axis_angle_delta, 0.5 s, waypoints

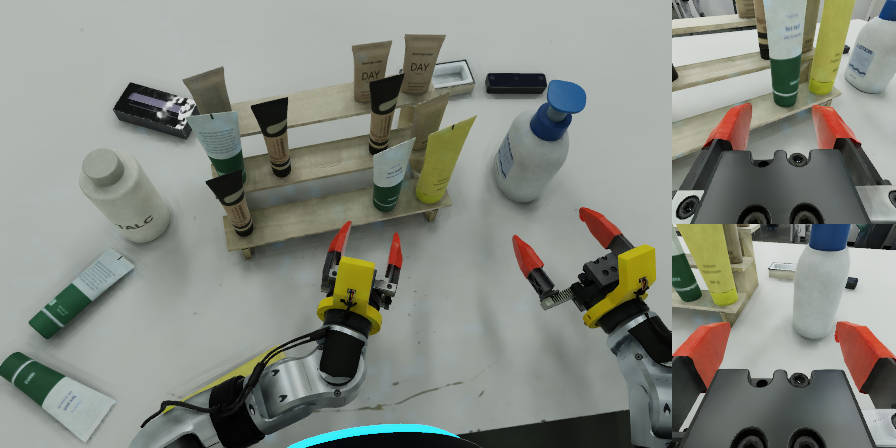R 293 -261 89, 95 27 -18, 27 -96 -1, 87. L 312 -49 87, 92 -36 -17, -36 -93 2, 50. Camera 83 20 639, 41 -5 -91, -12 -99 0

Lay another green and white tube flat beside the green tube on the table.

right position: 0.0 0.0 0.0
left position: 2.0 -2.0 -0.4; rotation: -0.07 -0.78 0.62 11.2; gripper: 4.9
